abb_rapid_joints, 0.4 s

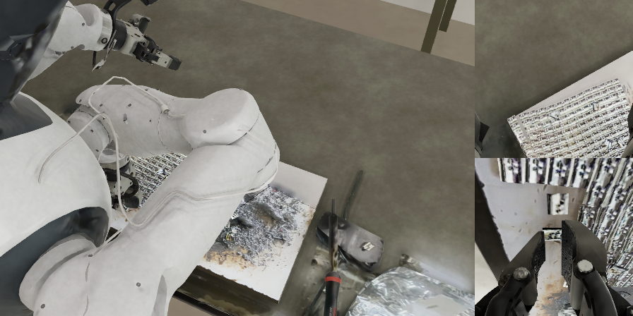R joints 12 -105 -27 -89 3 -7 66, 232 120 41, -1 -1 -100, 94 34 -2, 13. L joints 71 -53 -85 -135 55 23 -80, 455 242 248, 79 -13 -60, -16 -99 1, 120. Camera -89 -545 991, 45 48 -75, 72 -69 0
T_ROB_R: MoveAbsJ [12.3,-104.8,-26.8,-88.9,2.6,-7.1,65.8], vmax, fine, tool0;
T_ROB_R: g_MoveTo 12.9;
T_ROB_L: MoveAbsJ [70.6,-53.2,-84.6,-134.5,55.4,22.8,-79.8], vmax, fine, tool0;
T_ROB_L: g_MoveTo 120.2;

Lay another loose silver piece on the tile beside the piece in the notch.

T_ROB_R: MoveAbsJ [12.3,-104.7,-26.7,-88.9,2.2,-6.9,65.5], vmax, fine, tool0;
T_ROB_R: g_MoveTo 27.9;
